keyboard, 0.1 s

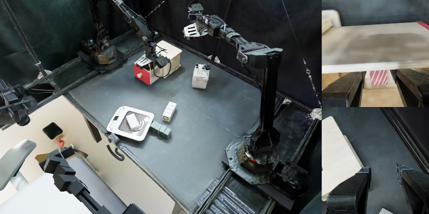R 164 602 965, -23 73 65, 94 -1 34, 31. L -55 758 865, 2 100 -1, -66 0 -75, 26. Camera 794, 1 77 63, 100 -1 0

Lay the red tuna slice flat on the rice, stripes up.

R> x1
